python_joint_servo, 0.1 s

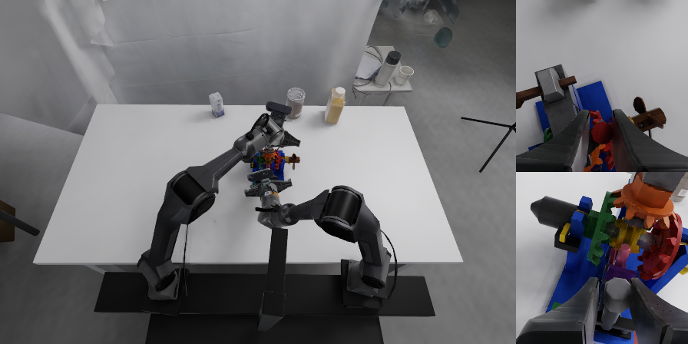R joints 80 118 -53 84 -53 -51, 335 -16 72, 89 1 -45, 13 -96 24, 23. L joints -45 118 -111 16 54 -29, 419 -53 180, 53 -22 -82, -37 -93 1, 15. Camera -173 38 927, 52 -2 -85, -1 -100 2
right.servo_j([1.391, 2.068, -0.925, 1.473, -0.925, -0.896])
right.gripper.move(0.023)
left.servo_j([-0.792, 2.062, -1.935, 0.280, 0.937, -0.514])
left.gripper.move(0.015)

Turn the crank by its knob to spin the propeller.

right.servo_j([1.422, 2.102, -0.988, 1.540, -0.963, -1.043])
left.servo_j([-0.792, 2.071, -1.943, 0.283, 0.948, -0.511])
left.gripper.move(0.012)
